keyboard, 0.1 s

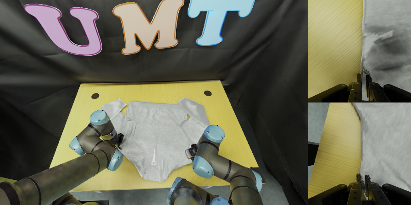R 235 844 241, -4 100 -4, -30 3 95, 9. L -210 859 313, 10 99 -8, 63 0 78, 9. Camera 901, 1 79 61, 100 -1 0

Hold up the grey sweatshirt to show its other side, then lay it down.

R> f2 x9 L> f1 s1 x9
